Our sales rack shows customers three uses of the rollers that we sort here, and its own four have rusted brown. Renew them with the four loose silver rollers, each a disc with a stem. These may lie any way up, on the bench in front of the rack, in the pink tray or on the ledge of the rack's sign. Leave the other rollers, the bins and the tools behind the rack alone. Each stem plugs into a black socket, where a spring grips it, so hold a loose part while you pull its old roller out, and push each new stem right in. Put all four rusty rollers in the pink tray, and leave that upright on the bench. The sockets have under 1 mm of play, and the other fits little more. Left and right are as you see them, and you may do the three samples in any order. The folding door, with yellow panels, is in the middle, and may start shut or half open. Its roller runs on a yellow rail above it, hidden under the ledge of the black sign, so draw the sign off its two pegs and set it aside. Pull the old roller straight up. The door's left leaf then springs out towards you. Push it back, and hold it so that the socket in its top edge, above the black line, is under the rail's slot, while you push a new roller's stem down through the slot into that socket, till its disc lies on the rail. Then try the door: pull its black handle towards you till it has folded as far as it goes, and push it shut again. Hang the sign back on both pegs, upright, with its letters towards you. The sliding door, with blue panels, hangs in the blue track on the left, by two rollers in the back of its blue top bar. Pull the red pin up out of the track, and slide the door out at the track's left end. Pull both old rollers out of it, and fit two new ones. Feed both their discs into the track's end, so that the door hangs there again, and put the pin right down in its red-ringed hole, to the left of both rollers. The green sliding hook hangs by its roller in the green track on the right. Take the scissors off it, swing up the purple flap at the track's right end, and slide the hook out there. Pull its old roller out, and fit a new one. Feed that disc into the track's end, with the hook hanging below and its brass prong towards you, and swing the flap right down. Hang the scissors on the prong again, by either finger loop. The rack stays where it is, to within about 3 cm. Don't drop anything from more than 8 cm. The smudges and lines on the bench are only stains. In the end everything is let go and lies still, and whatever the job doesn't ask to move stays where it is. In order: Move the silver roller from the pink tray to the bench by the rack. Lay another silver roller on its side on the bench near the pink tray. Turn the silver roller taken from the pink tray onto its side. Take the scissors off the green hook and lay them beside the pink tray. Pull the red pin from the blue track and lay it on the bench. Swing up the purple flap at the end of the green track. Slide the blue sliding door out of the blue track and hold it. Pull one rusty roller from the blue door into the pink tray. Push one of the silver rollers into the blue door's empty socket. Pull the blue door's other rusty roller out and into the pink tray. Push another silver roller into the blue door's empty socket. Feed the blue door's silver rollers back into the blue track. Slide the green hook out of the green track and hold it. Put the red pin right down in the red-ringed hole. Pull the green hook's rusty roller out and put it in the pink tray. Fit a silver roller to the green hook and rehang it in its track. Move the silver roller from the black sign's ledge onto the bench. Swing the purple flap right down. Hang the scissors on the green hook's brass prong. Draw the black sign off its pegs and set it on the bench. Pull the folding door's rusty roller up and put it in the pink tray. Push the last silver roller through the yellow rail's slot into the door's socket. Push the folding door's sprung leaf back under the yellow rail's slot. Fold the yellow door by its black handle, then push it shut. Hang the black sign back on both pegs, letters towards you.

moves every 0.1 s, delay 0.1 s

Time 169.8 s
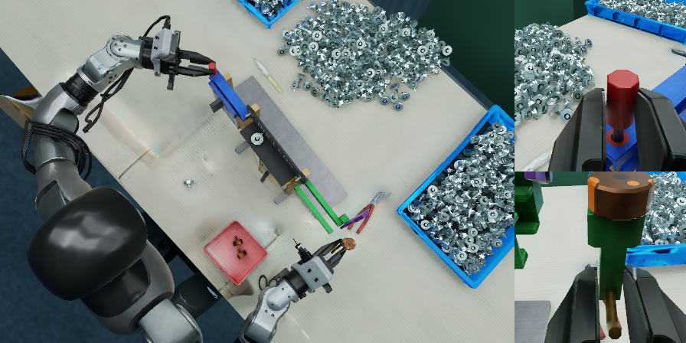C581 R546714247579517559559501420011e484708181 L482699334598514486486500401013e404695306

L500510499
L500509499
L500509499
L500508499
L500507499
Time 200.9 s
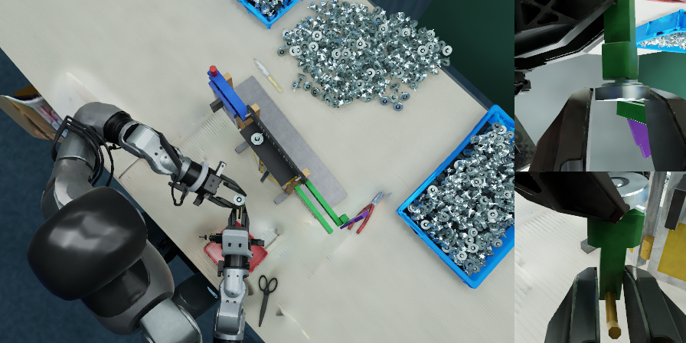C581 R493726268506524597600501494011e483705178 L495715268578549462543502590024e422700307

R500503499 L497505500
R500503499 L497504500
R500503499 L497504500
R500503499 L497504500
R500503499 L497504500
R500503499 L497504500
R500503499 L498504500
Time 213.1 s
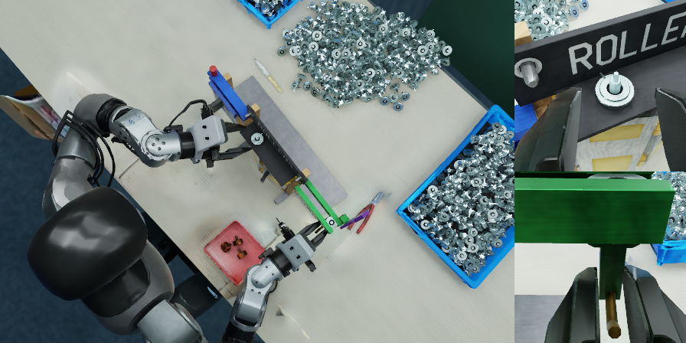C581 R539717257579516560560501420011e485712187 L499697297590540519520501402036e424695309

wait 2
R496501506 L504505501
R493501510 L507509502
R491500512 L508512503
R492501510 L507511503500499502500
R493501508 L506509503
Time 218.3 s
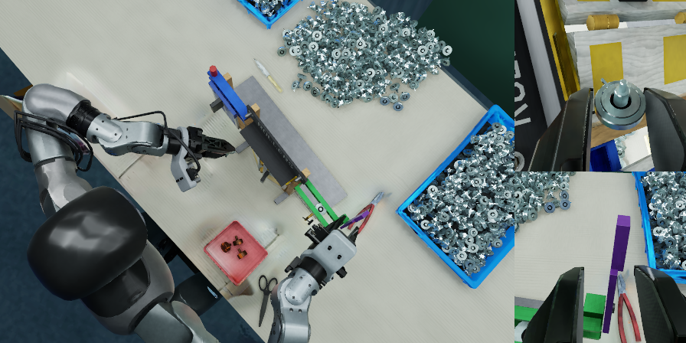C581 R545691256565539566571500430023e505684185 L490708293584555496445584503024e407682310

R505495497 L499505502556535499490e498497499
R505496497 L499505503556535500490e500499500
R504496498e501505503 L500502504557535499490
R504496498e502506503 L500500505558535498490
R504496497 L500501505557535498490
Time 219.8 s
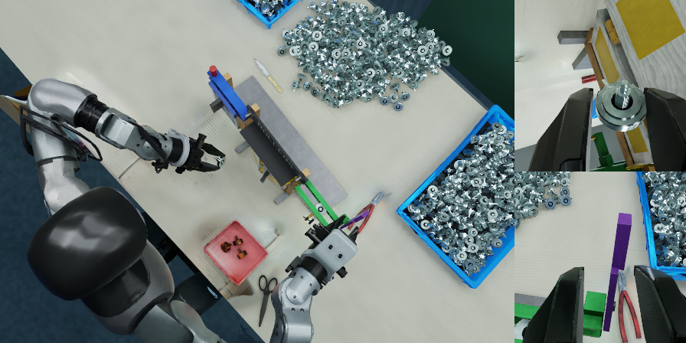C581 R545691256564541565572500430023e506687188 L482724289569572494540468586024e413679311

R505495497 L483532490495497515490
R505495497 L484528490495497514490
R505495497 L483528489496496514490
R505495497 L482529486495496515490
R505495497e501504503 L483527486495497514490
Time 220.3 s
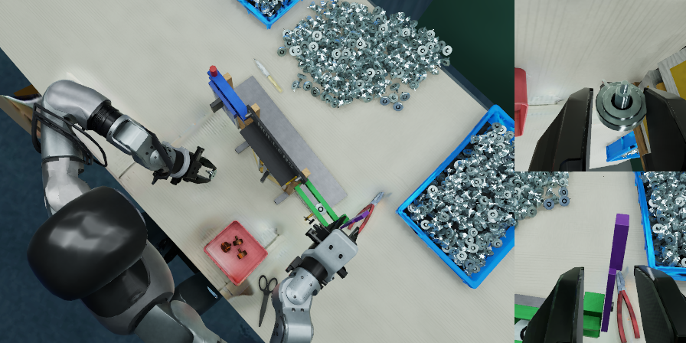C581 R545691256564541565571500430023e506687188 L476736283553584491543483589024e417683312

R505495497e501505503 L483524487495496513490
R505495497 L484522487495496511490
R505495496 L485520486495497510490
R505495497 L489516489496498508490
R505494497 L491513491497498507490
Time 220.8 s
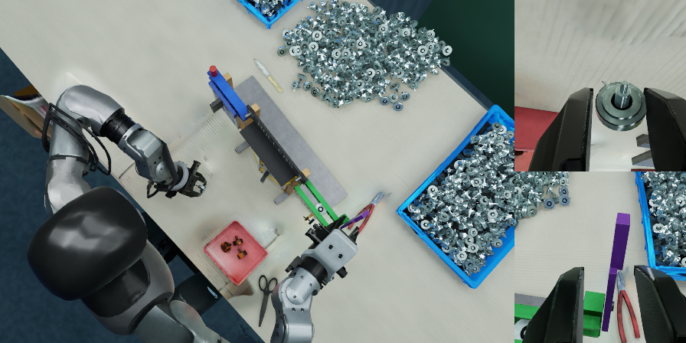C581 R545691256564541565572499430023e506688189 L470745277540591487541495591024e421688311

R505495497 L494508495498498505490
R505495497 L496508498499499503490
R505495497 L497509500
R505495497 L499510501
R504495497e501504504 L501506502
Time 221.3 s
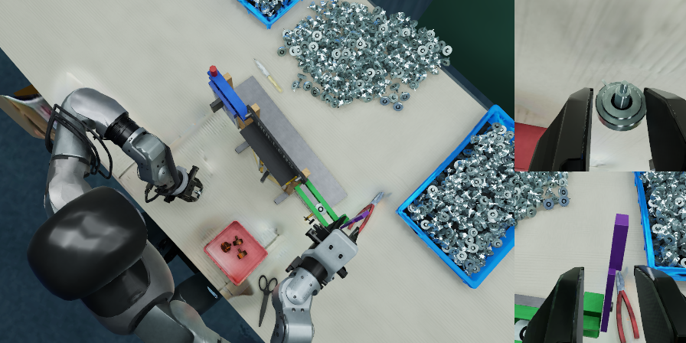C581 R545691256564541565571499430023e506688189 L468748276536592485540499591024e422690311

R504495497e501505504 L501506501
R503496498 L500506501
R503497497 L500508501
R503497498 L500508501
R503497499 L501505501
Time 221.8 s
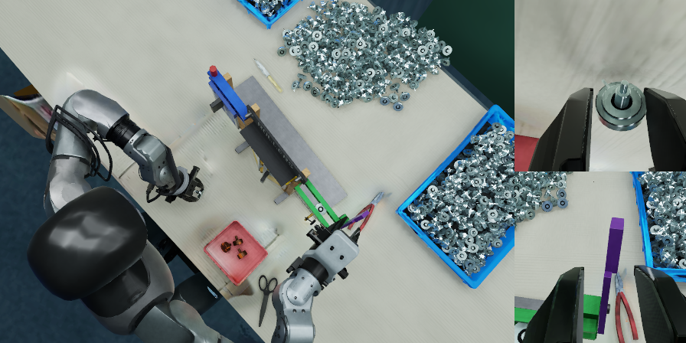C581 R546691256565540565571500429023e506689190 L468751276536592486540498591024e422692310

R502498499 L501503501
R502498499 L500501500500499500515
R502498499 L500501500500499500515
R503498498 L500501500500500500511
R503498498
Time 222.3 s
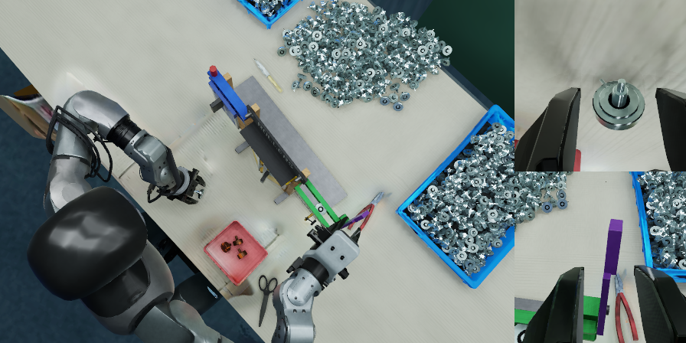C581 R546690256565540565571500429023e506689190 L468752276537592486540498592037e422692310

R502498499
R502498498
R502498499
R502498499
R502498499
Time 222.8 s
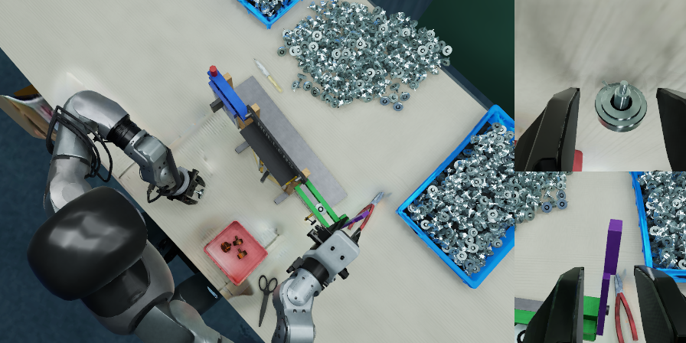C581 R546690256565540565571500429023e506689190 L468752276537592486540498592037e422692310

R502499498
R502499499
R502498499
R502498498
R502498498
R502498499
R502498499
R502498499
R502498499
R502498499
R502498499
R502498499
R501499499
hold
R501498499
R502499499
R502499499
R501499499
R501498499
R501498499
R501499499
R502498499
R502498499
R506501503 L497485501
R510503508 L495471502
R510505507 L493472500
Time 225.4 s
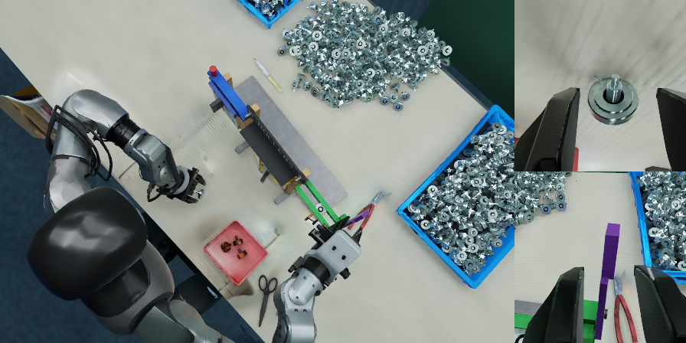C581 R547690256565540565571500429023e507689191 L468749277538592487540497592037e422690311

R510506507 L503475502496499498486
R510505507 L513473508495497495486
R511504509 L520468513495497492493
R508504505e502507509 L514479508496497494500
R504502502e501507506 L513478508496499495500
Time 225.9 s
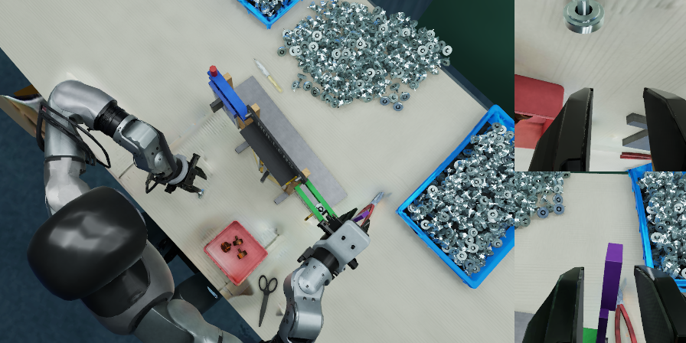C581 R551693260565540565570500429023e508690194 L472737280544589484538498593024e419682312

R502500499 L516472510495500495500
R502496498 L520465515495499495500
R502497499 L513477510497499497500
R501497499502501499484 L505489505487480504500
R501497499501501500484 L500497501476462510500
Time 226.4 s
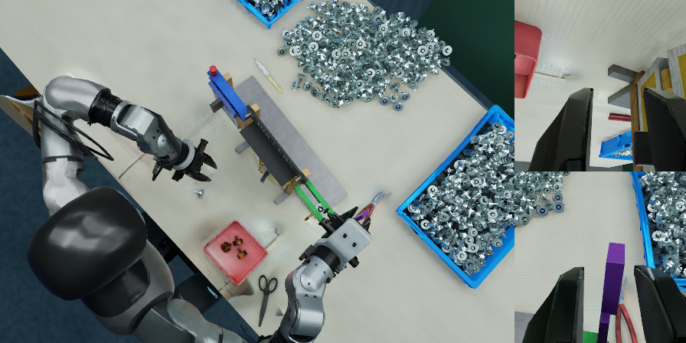C581 R551694260565541564570500429016e509692196 L478726285549585480533503594024e418678312

R501497500501500500492 L500498500468449512500
R501497499 L500498499467447514500
R502497499 L500498499467446514500
R502497499 L501498499467446514500e488512498
R496496495502501498490 L500499499467446514500e488513498
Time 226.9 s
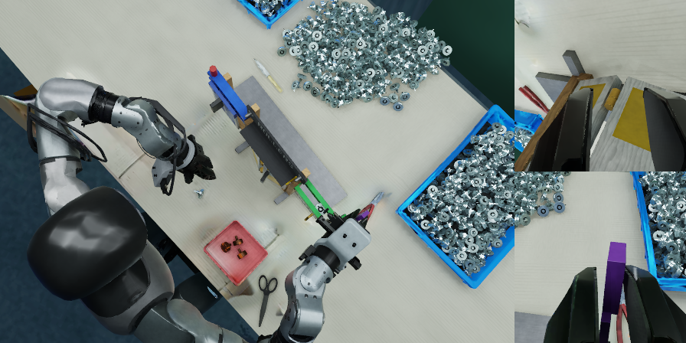C581 R551694261565540565570501429011e508693195 L478727285548585479454544577024e414680311

R490495490503501497490e493510494 L502495499468447512500
R486494487503500496504e490513491 L503493501469447512500
R484495487503500496500 L500497502468446514500
R484497488503499495490 L499499501468446514500
R483499489503499496490 L498500500468446514500
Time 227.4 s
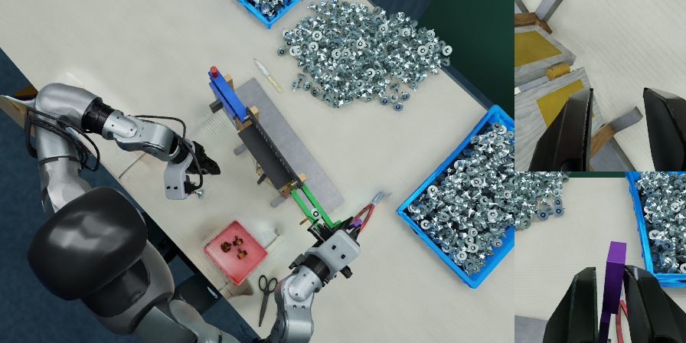C581 R547693256567535565569502428012e505697192 L479726285549584478414551503024e413685311

R484503489503499496490 L497500501468447515500e518525499
R484507490502498496490 L496500503469447516500e525534495
R486510492501498497490 L503486509479466510500
R487513493499498498490 L508473516489485504500
R488516494498498499490 L514466519494496499500
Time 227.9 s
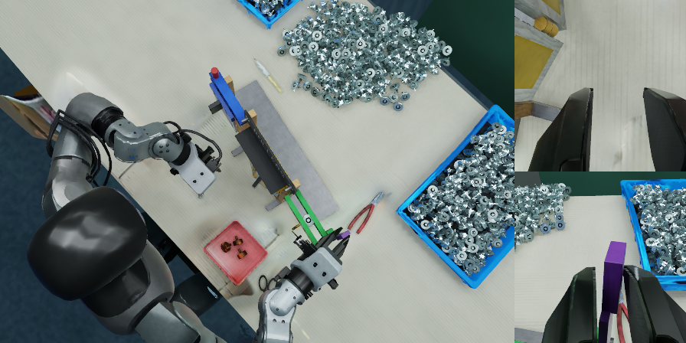C581 R542693252571524566568503427012e498703188 L481722286550583475431521431024e422692310

R490515497497497500514 L517465513493501498500
R493515499495497502500 L518464511492503498500
R496512499496498502500 L518465512493504498500
R499502500500500500491 L520466513493504498500
R499502500500500500489 L521466513492504498500
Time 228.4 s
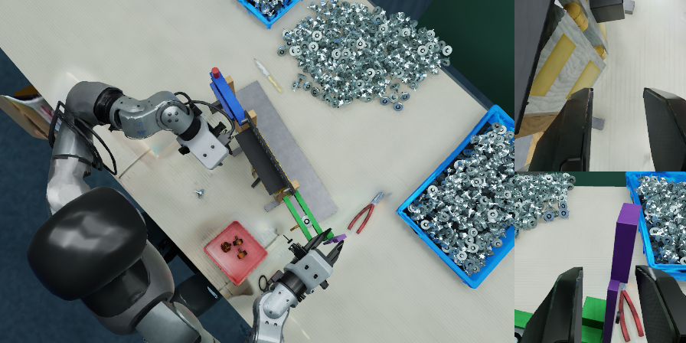C581 R539697251569526567570501428021e494706187 L489706290550579464428515432024e427683311

R499502500500500501494 L521467512492504499500
R499502500 L524469512491505499500
R498502501 L527471512490505499500
R499502500 L523478511491504499500
R500487502500496500500 L519485510493502498500
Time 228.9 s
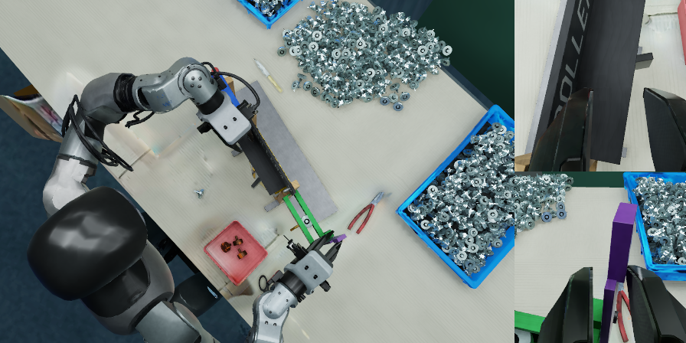C581 R539697250570526567569501428015e495704187 L500693293547572449422506437024e436676309

R502472504501494500500 L517490507493502498500
R504463504502492500500 L518491504493503497500
R501476504502494502485 L518492504494503497500
R499491502501497502485 L517494504495502497500e517490489
R498497502502498502489 L514495504496501498500e513489490
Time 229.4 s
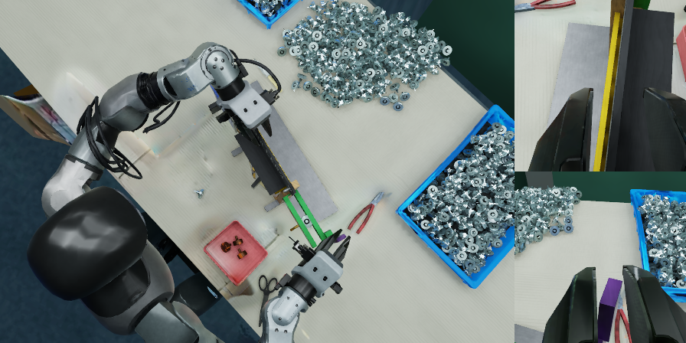C581 R541687251566526571573500432012e500698186 L508691295546566440420502440024e445674305

R498497501501498501489 L510495502495502498500
R498497501501498501489 L507496500496502498500
R498497502 L505495501498501498500
R499506502 L502494500
R500514503 L501495499
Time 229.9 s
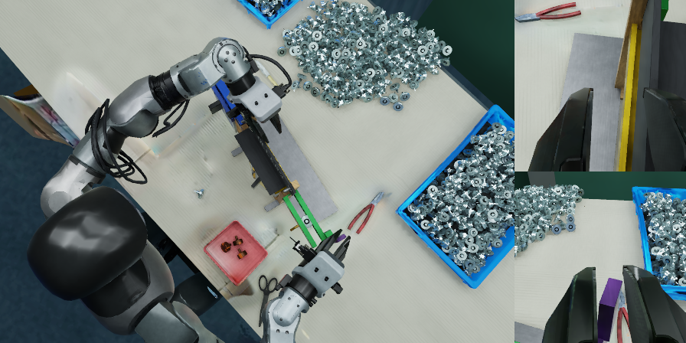C581 R541687251565526571574501432012e500699187 L511691296546562437420499440024e449672302

R498520502 L500495499
R495527500 L501495499
R491531497496499502490 L500495499
R487536494494498503490 L500495499
R486540493492498505490 L500495499
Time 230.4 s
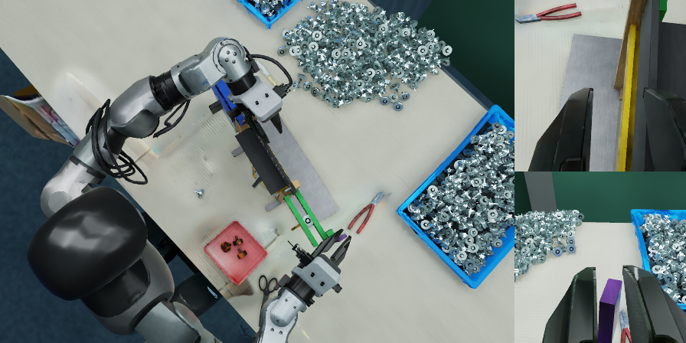C581 R541687251568512572573502431012e495705186 L511691296546562437420499441024e450672302

R486544493490497507490 L500495499
R488549494489497509490 L500495499
R488554494488498510490 L500496499
R490553495487498512490e484501489 L500495499e498492500
R491552496485498514490e490498491 L500495500e498492500
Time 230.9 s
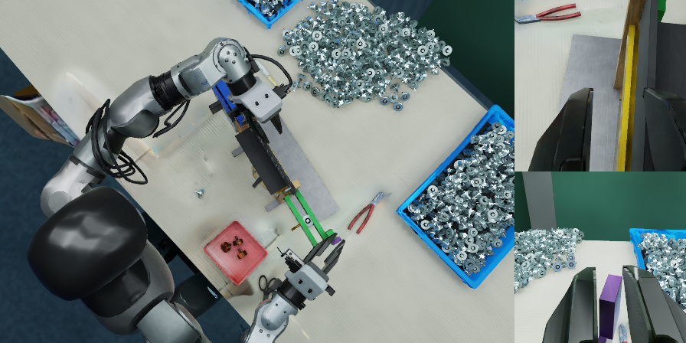C581 R539687250568503573573500432012e488708184 L511691296546563437420499441024e449671302

R490547495485498515490 L500495499
R488544493486498516490 L501497499
R487541492485498516490 L501495499
R487537492486498514490 L501495500
R488533493488498512490 L501495499
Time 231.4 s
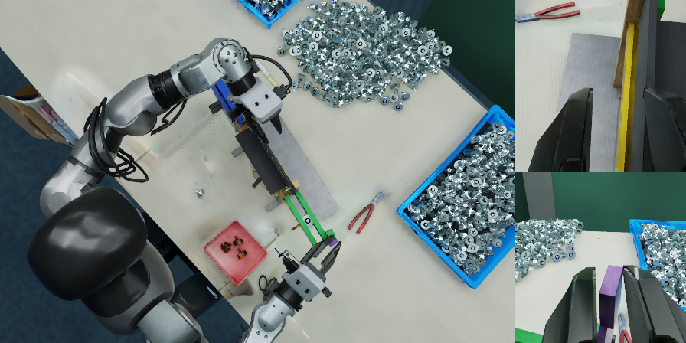C581 R537689249568509573573500432012e488707183 L511691296545563437419499441024e449670302

R489529494490498511490 L501495499
R490525494491498510490e496491489 L501495498
R491522494492498509490e496490489 L501495498
R491521495493498508490 L501495498
R493520497494499508490 L501495499
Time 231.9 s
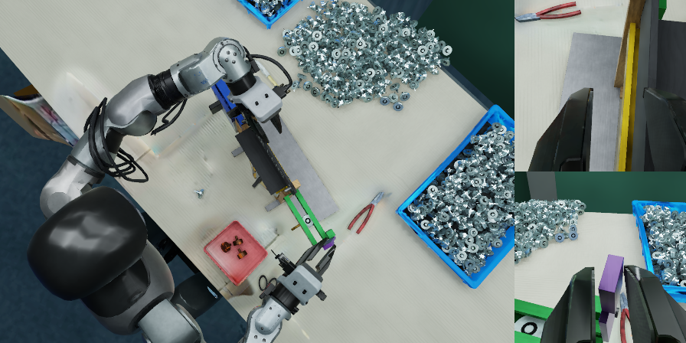C581 R535692247567516573574500433013e488704180 L511691296546563437419499441024e449670302

R495519497494499507490 L501495499
R495519497494499506490 L500495498
R495519498494498506490 L500495498
R496519498494499506490 L500494499
R496519498494499506490 L501495499
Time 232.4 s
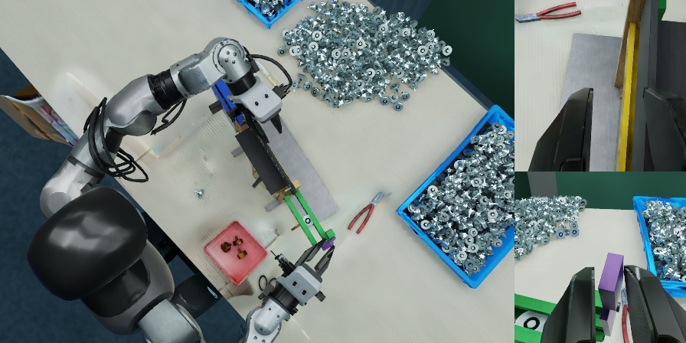C581 R535692247567517573574500432013e488704180 L511691296546563437419500441024e449670302

R495518498494499506490 L501495499
R495518498494498506490 L501495499
R496518498495498506490 L500495499
R496518498495498506490 L500495499
R495518498495498506490 L500495498
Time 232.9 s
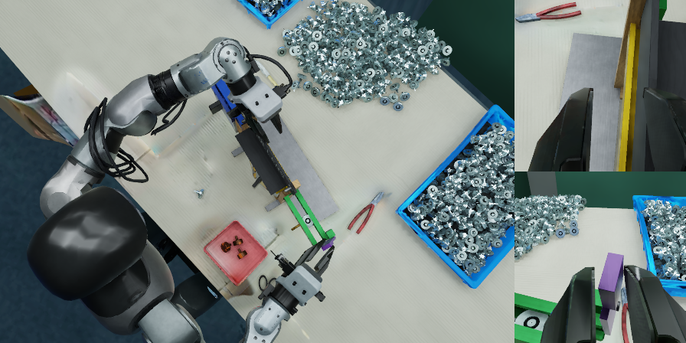C581 R535692247567517573574500432013e488704180 L511691296546563437420499441024e449670302

R495518498495499506490 L501495499
R495518498495499506490 L501495499
R496518498495499506490 L501495499
R496518498495499506490 L500495499
R496518498495499506490 L500495499
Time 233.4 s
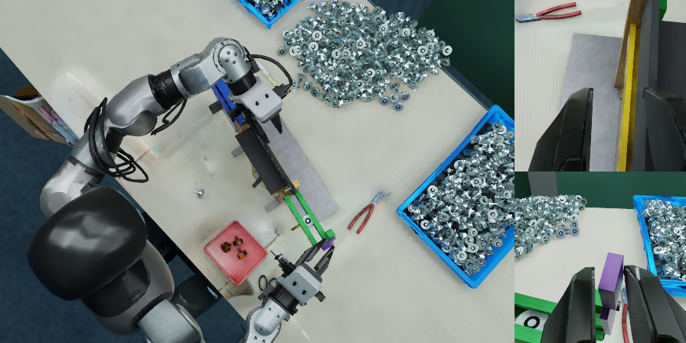C581 R535692247567517573574500432013e488704180 L511691296546563437419499441024e449670302

R496518498495499506490 L500495499
R496518498495499506490 L500495499
R496518498495499506490 L500495499
R496518498495498506490 L500495499
R495518498495498506490 L500495499
R495518498495499505490 L500495499
R495518498495499505490 L501495499
R496518498494499506490 L501496499
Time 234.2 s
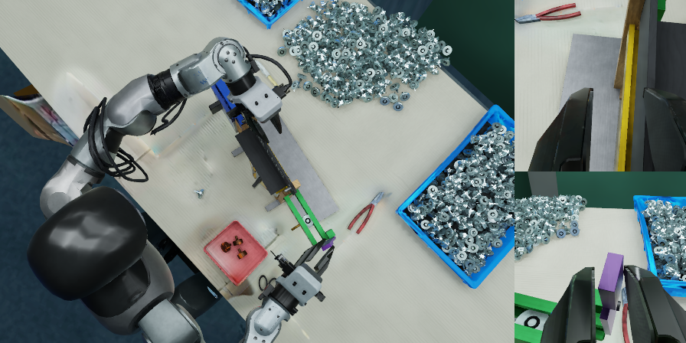C581 R535692247567517573574501432013e488704180 L511691296546563437419500441024e449670302

R496518498494499506490 L501496500
R496518498494499506490 L500496499
R496518498495498506490 L500497499
R496518498495498506490 L500496499
R496518498495498506490 L501497499
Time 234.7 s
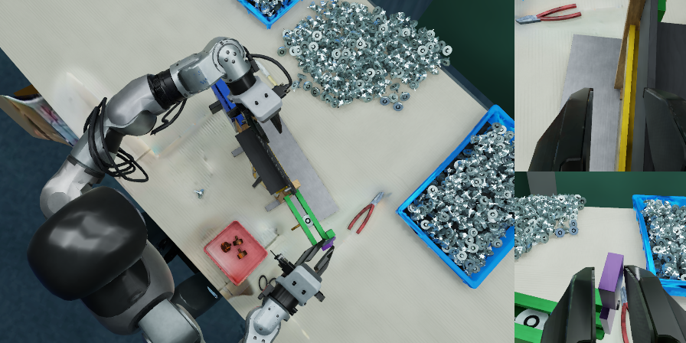C581 R535692247567517572574500432013e488704180 L511691296546563437419500441024e449670302

R496518498495499506490 L501497499
R496518498495499506490 L501497499
R496518498495499506490 L500496499
R496518498495498506490 L500497499
R496518499495498506490 L501497499
R496518498495499506490 L501497500
R496518498495499506490 L501497500
R496518498495499506490 L500497499
R496518498495499506490 L500496498
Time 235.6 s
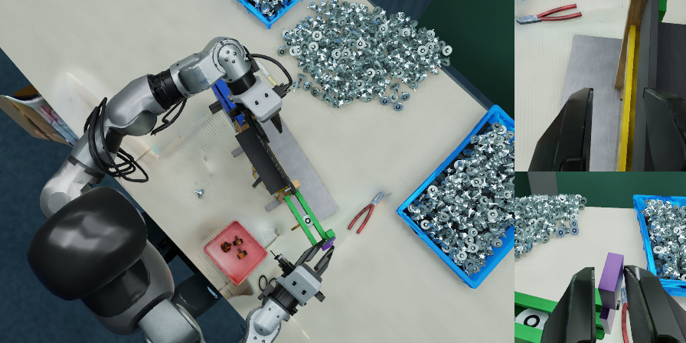C581 R535692247567517573574500432013e488704180 L511691296546562437419500441024e449670302

R496518498495499506490 L500496499
R496518498495499506490 L501497499
R496518498495499506490 L501497499
R496518499495498506490 L501497499
R496518498495499506490 L501496499
R496518498495499506490 L500496499
R496518498495499506490 L500497499
R496518498495499506490 L500497499
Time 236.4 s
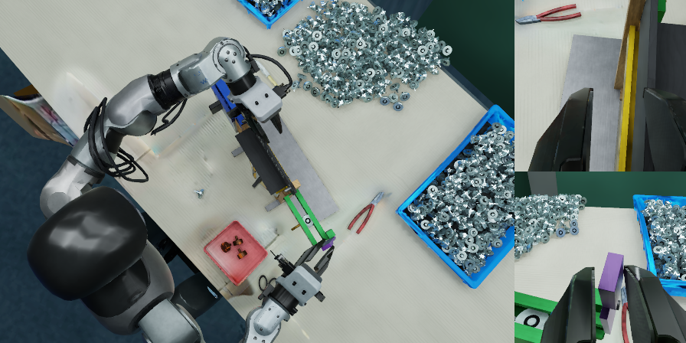C581 R535692247567517573574500432013e488704180 L511691296546563437419500441024e449670302

R496518498495499506490 L501497499
R496518499495499506490 L501497500
R496518498495499506490 L501497500
R496518498495499506490 L500497499
R496517498495499505490 L500497498
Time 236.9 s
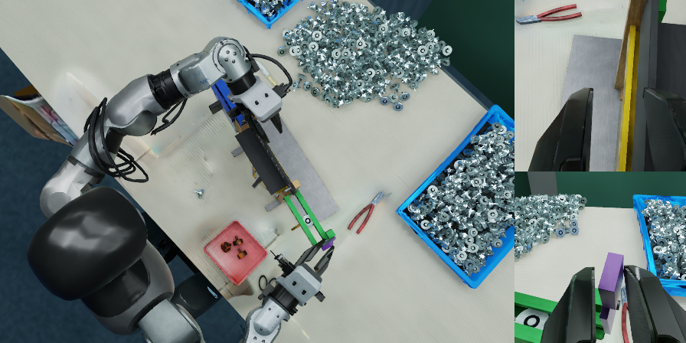C581 R535692247567517573574500432013e488704180 L511691296546562437419500441024e449670302

R496518498495498506490 L500497499
R496518498495499506490 L500497499
R496518498495499506490 L500497500
R496518498495499506490 L500497500
R496518499495498506490 L501497500
R496518499495498506490 L501497500
R496518498495499506490 L501497499
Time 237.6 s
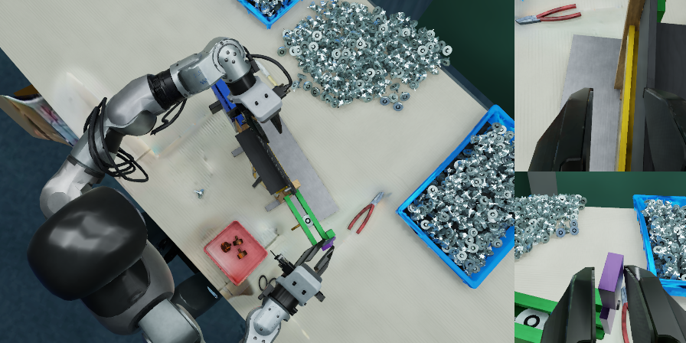C581 R535692247567517573574500432013e488704180 L511691296546563437419500441024e449670302

R496518498495499506490 L500497499
R496518498495499506490 L500497499
R496518498495499506490 L500497499
R498509499498499503514 L500497499
R500500500500500500510 L500497499
R501499500500500500506 L500497499
R501495500 L500497500
